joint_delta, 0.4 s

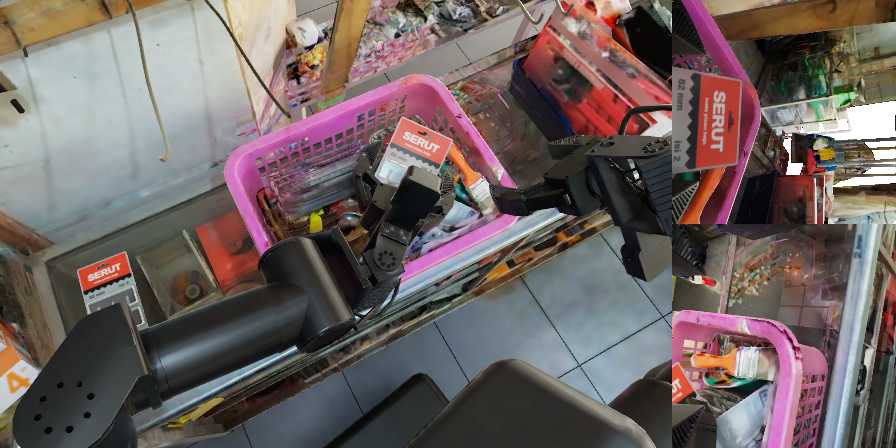R joints -88 -118 70 -148 40 -50 52, 300 -362 207, 58 -6 -81, 0 100 -8, 103. L joints 91 169 72 -108 83 4 44, 420 -273 172, 56 -76 -32, -83 -53 -17, 103. Camera 179 48 840, 30 -21 -93, -58 -82 0

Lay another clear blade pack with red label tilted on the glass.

L516499516502488515496501
